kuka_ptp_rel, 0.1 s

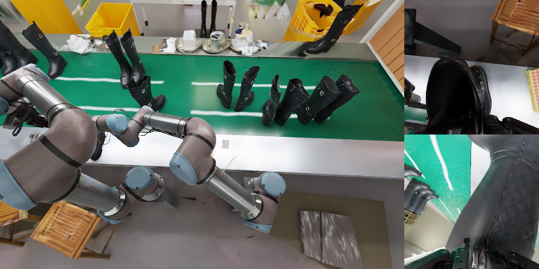R joints 155 -36 59 -183 -72 -30, 224 671 295, 11 94 -31, -92 -3 -40, 20. L joints 144 -85 90 -86 -99 49, 209 749 294, 4 -23 -97, -10 97 -23, 7. Camera -190 13 1007, 48 2 -88, 4 -100 1

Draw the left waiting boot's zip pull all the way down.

R: PTP_REL {A1 0.00, A2 0.10, A3 0.22, A4 -0.31, A5 0.08, A6 -0.01}
R: GRIP(0.0)
L: GRIP(0.0)
